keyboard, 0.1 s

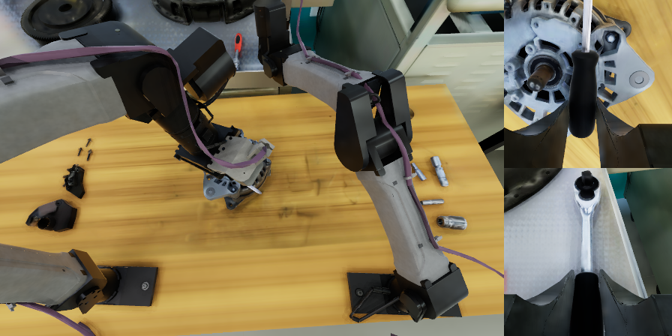R 52 440 621, 11 23 97, 99 2 -12, 25. L -86 405 194, 33 94 -11, -51 8 -86, 26. Camera 541, -2 91 41, 100 3 0

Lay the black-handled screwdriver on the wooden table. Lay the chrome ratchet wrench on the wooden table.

R> z15 L> x26
